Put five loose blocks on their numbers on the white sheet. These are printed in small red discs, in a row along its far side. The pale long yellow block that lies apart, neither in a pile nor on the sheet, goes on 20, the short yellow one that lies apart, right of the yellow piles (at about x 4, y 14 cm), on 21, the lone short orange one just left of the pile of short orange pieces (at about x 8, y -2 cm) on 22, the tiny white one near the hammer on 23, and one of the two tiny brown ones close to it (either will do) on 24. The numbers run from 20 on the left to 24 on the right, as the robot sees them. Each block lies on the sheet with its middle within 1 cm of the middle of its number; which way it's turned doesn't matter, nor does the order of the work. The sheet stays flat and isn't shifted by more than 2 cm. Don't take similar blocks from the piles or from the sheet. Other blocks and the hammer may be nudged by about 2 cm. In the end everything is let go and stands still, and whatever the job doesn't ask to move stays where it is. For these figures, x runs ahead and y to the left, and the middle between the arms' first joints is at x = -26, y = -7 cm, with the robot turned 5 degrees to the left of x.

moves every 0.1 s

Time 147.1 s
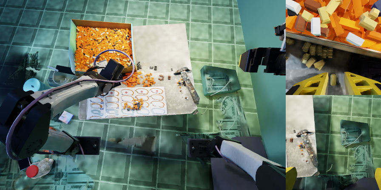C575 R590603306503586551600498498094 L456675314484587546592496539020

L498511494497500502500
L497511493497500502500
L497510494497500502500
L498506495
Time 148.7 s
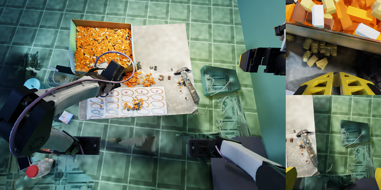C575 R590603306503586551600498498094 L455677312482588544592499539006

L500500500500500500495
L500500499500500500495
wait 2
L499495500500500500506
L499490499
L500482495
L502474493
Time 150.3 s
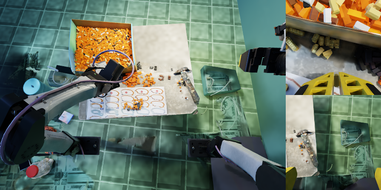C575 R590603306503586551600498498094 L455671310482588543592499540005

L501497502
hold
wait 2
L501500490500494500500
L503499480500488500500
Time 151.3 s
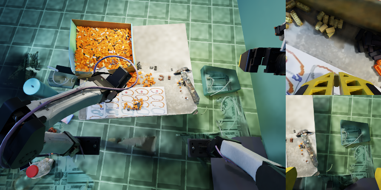C575 R590603306503586551600498498094 L459671303477588541584497554005

L495508487499488502500
L495510491499491502500
L495513493499493502500
L496516493498495502500
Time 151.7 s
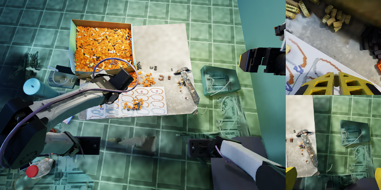C575 R590603306503586551600498498094 L459671301474588540579495561005

L495517493497496503500
L495519492497496503500
L495517492497497503500
L495514493498498503500
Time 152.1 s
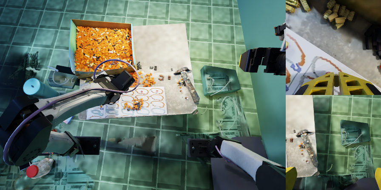C575 R590603306503586551600498498094 L460673300473588539577495563005

L494512494498499503500
L493512494497499503500
L493512493497500503500
L493511493497500504500
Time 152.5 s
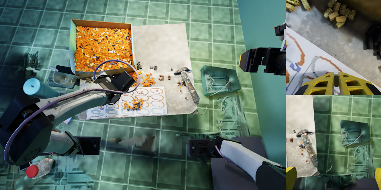C575 R590603306503586551600498498094 L460674300473588539577496564005

L494510494497500503500
L497505497
L498502498
hold
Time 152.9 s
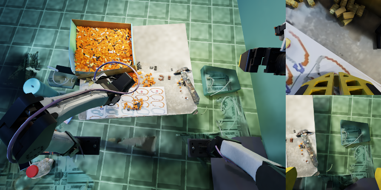C575 R590603306503586551600498498094 L459676299471588537577498564005

hold
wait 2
L500500500500500500514
L500500500500500500513
L500500500500500500508
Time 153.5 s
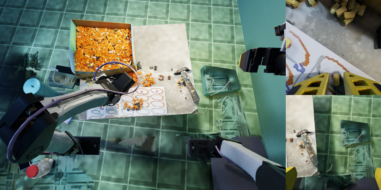C575 R590603306503586551600498498094 L458676299471588537577499564017

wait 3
L501492501
L501484501
L511476505501498501500
L523468512502497500500
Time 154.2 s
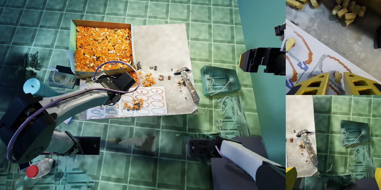C575 R590603306503586551600498498094 L460673299470588536576500564017

L535474517503496500500
L536488516502495502500
L530501511500494505500
L530502511500493505500
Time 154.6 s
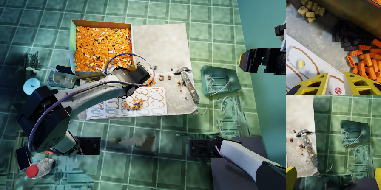C575 R590603306503586551600498498094 L473670305468587538575498567017

L533498514501493504500
L533496516502493503500
L533497515501494503500
L529499512501494504500
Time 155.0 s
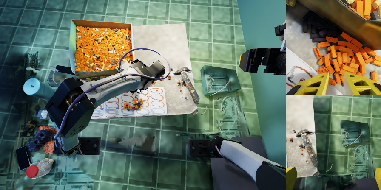C575 R590603306503586551600498498094 L486670312466586538571497571017

L526499510500494504500
L518499506500495504500
L513498504499496504500
L509498503499497504500
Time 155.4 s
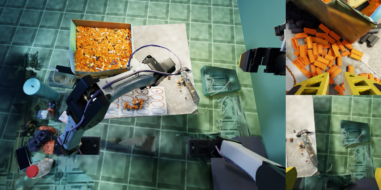C575 R590603306503586551600498498094 L495670316464585538568496573017

L509498503499497504500
L507499501499498504500
L506500500499498504500
L504499500499498504500
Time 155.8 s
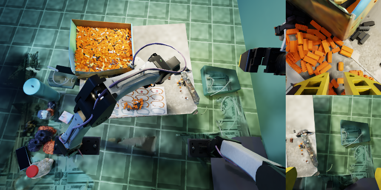C575 R590603306503586551600498498094 L498671317462585537566497575017

L505499501499499503500
L505499501499499503500
L504500500499499503500
L502500499499499503500
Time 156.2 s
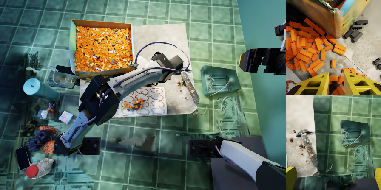C575 R590603306503586551600498498094 L501670318461584537566497575017

L499500498499499503500
L497500498
L498499498
L498500498
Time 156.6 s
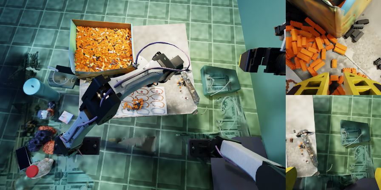C575 R590603306503586551600498498094 L500670318460584537565498576017

L499500499
L499500499
hold
hold
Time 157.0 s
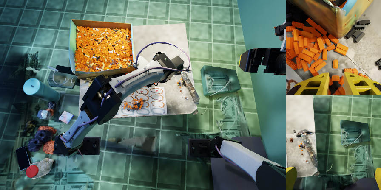C575 R590603306503586551600498498094 L500671318459584536565499576017

hold
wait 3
L497504503
L493508505
L493508505
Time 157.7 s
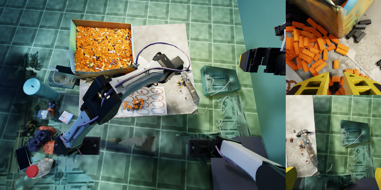C575 R590603306503586551600498498094 L500672318458583536565500576017

L491510505
L491507508
L490506509500501500500
L493504509
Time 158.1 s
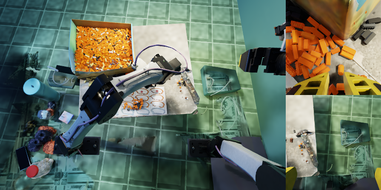C575 R590603306503586551600498498094 L498675318457583536565501576017

L496503508
L496505505
L496507504
L496507504
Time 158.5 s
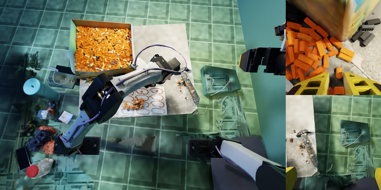C575 R590603306503586551600498498094 L498676319458583536565500576017

L496506504
L496506503
L496506503
L496505503
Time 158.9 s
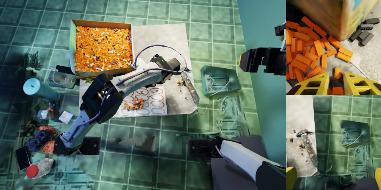C575 R590603306503586551600498498094 L498676319459583537565499576017

L495505503
L496505503
L496505503
L496504503
L496503502
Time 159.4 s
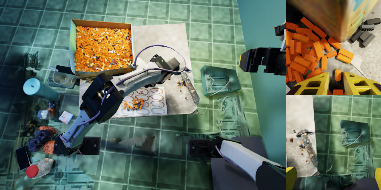C575 R590603306503586551600498498094 L498677319459583537566500575017

L497502502
L499502501
hold
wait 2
L500501500500500499495
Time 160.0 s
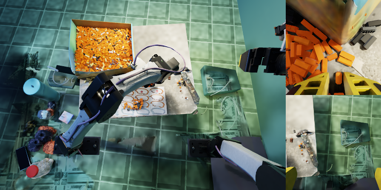C575 R590603306503586551600498498094 L497677320458583537566500575017

L500501500500500499495
L501501499500500499493
L501500499500500499494
L500500498499500499495
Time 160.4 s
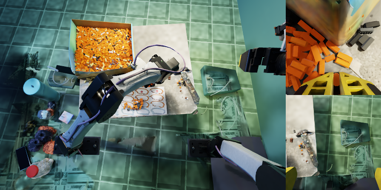C575 R590603306503586551600498498094 L497678320459583538566498575006

L499500497498500500495
L499500497498500500495
L499500497
L499500497
L499500497498500500506
L499494496
L499489496
L496481494
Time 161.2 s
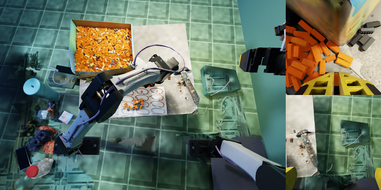C575 R590603306503586551600498498094 L497678320459583538566499575005

L494474492
L496474494
L499475498
L502478502504500498500
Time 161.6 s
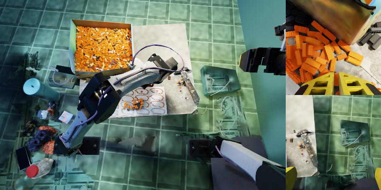C575 R590603306503586551600498498094 L495676318457584533566503575005

L503481503504500498500
L503482503505500499500
L503481504505500499500
L503482504505500499500
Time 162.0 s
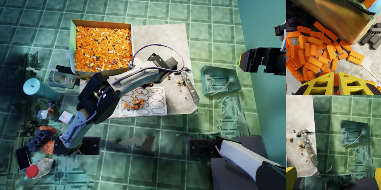C575 R590603306503586551600498498094 L495674317458584533566503575005

L503486505505501499500
L504490505504501499500
L503495504503500500500
L502499503
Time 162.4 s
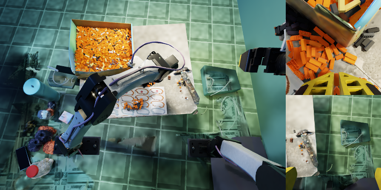C575 R590603306503586551600498498094 L495671318459584536566500575005

hold
L499504500
L499504499
L499504499
L500504499
L499504499
L500504499
L500504499
L500504499
L492504492500503500500
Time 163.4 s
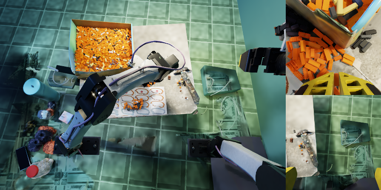C575 R590603306503586551600498498094 L495670319459583537565499576005

L485504484500506500500
L476501475500510500500
L480490475502513496500
L488486480504513493500
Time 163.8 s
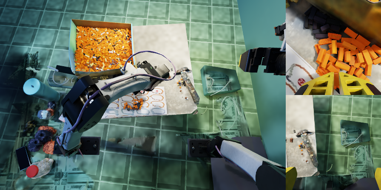C575 R590603306503586551600498498094 L485674310456582535569506572005

L491490483504514493500
L493495485503513494500
L492498486503512495500
L495497489503510495500
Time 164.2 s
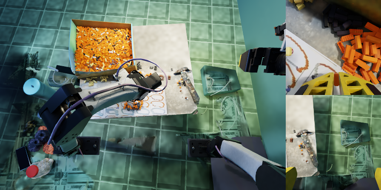C575 R590603306503586551600498498094 L478673302462583541577504564005

L499496493503509495500
L503499497503507496500
L504502499502506496500
L504504499502505497500
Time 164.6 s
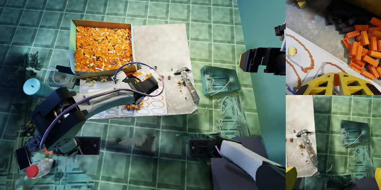C575 R590603306503586551600498498094 L477674300466584543580502560005

L503504498502505497500
L503504498502505497500
L503504498502505497500
L504502500502504497500
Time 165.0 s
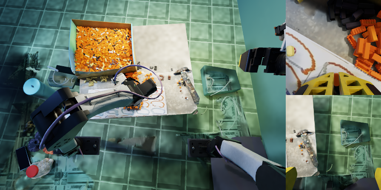C575 R590603306503586551600498498094 L476677299466583544581502559005

L505499501502503497500
L505498501502503497500
L505498501502503497500
L505498501502503497500
L505498501502503496500
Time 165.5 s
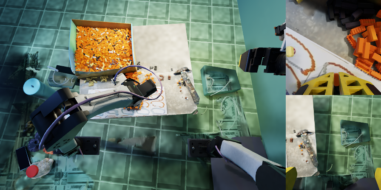C575 R590603306503586551600498498094 L476677299467583545582502558005

L505498501501502497500
L505498501501501497500
L503498500
L501498499
